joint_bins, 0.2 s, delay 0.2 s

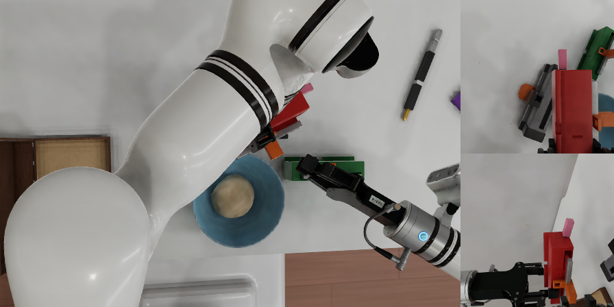R joints -14 108 68 73 -54 56 -27, 283 -55 196, 50 85 -18, -18 -10 -98, 23. L joints -83 -101 131 40 -89 -87 21, 340 43 202, -18 -8 -98, -87 -44 20, 44. Camera 303 205 854, 0 -22 -98, 1 -98 22

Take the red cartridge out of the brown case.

128 128 128 128 128 128 128 104 129 128 128 130 128 129 127 1
